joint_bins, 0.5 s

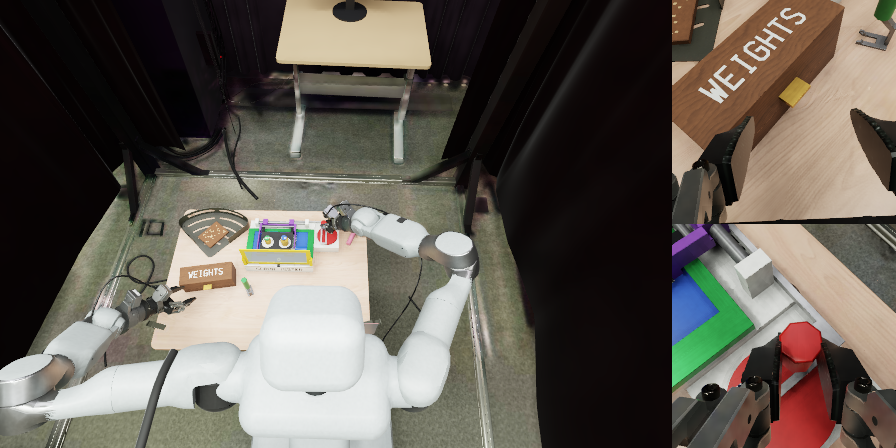R joints 21 63 -84 73 89 -22 -3, 639 18 94, 40 47 -79, 77 -64 1, 23. L joints 17 13 66 -92 -66 -20 35, 322 487 115, 56 -44 -70, -62 -78 0, 59. Camera -104 -27 1366, 51 0 -86, 3 -100 2

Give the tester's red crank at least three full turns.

128 110 127 164 129 130 149 19 128 128 128 128 128 128 128 152
